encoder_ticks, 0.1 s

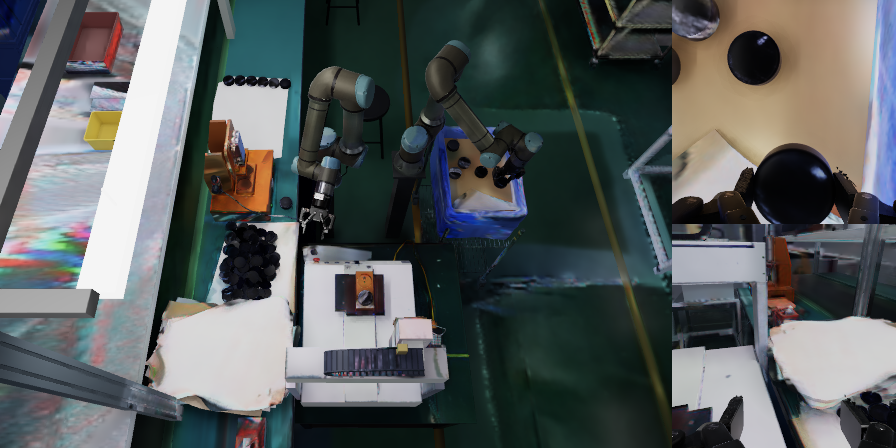R joints 67 -90 147 -217 -82 -182, 521 -248 266, 91 -25 -34, -26 -97 0, 73. L joints 143 -88 120 -118 -94 54, 163 617 110, 0 -10 -99, 0 99 -10, 62. Camera 1319 -154 1963, -45 0 -89, 0 100 0
2812,1022,3722,-422,1111,-25,73,3673,1051,3413,709,977,2660,62

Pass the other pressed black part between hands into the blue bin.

2812,1022,3722,-422,1111,-25,73,3708,1111,3491,575,980,2695,48
